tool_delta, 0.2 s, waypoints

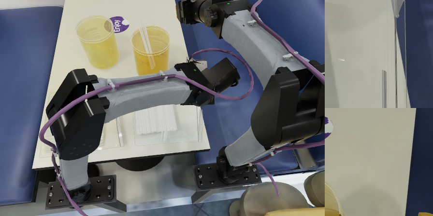R 81 408 592, -27 49 83, 95 -1 31, 39. L 104 563 379, 8 81 58, 100 -8 -3, 2. Camera 696, 0 87 50, 100 0 0

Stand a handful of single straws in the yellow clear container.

R495507489497498502501 L477489524509499504498
